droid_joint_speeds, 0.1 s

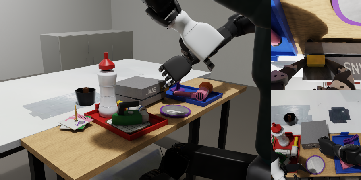R joints -73 -38 92 -17 -70 1 27, 435 -35 53, 65 7 -76, -10 99 0, 28, tips 20 69 204, 17 118 202, 3 69 135, -20 76 137, -43 84 138. L joints -115 49 -123 -34 112 5 45, 229 60 198, 24 -63 -74, -95 1 -32, 60, tips 4 74 186, 9 154 181, 20 97 133, 42 104 129, 65 111 125. Camera -164 746 349, 67 -68 -29, -72 -70 0

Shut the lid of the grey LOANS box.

[0.05, 0.03, 0.02, 0.08, -0.05, 0.01, -0.06, 0.78, 0.000, 0.000, 0.000, 0.000, 0.000, 0.000, 0.000, 0.000, 0.000, 0.000, 0.000, 0.000, 0.000, 0.000, 0.000, 0.00, 0.00, 0.00, 0.00, 0.00, 0.00, 0.00, 0.29, 0.000, 0.000, 0.000, 0.000, 0.000, 0.000, 0.000, 0.000, 0.000, 0.000, 0.000, 0.000, 0.000, 0.000, 0.000]
